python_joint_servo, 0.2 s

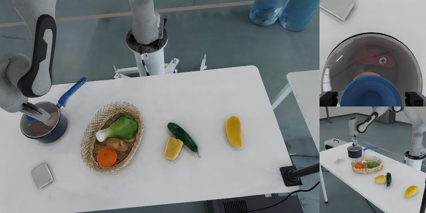R joints -24 39 2 -93 -1 131 31, 637 -269 134, -1 0 -100, -14 -99 0, 77. Camera 836 356 895, -42 -16 -89, -26 96 -5
arm.servo_j([-0.424, 0.674, 0.029, -1.615, -0.026, 2.285, 0.546])
arm.gripper.move(0.077)

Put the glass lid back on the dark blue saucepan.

arm.servo_j([-0.425, 0.652, 0.030, -1.614, -0.025, 2.263, 0.545])
arm.gripper.move(0.078)
